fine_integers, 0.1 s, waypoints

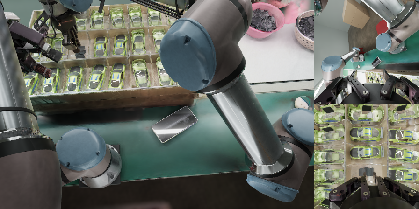R 421 370 152, 0 0 -100, -100 2 0, 27. L 143 320 378, -23 -75 -62, 18 59 -79, 87. Camera -196 112 788, 47 -3 -88, -9 -100 -1
42080,37019,15164,21994,-22401,-33,2701,14343,32042,37786,-3969,-26849,13081,8706

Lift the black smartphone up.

42084,37026,19546,22035,-22373,-25,8755,14268,31968,37738,-3964,-26851,13098,8714
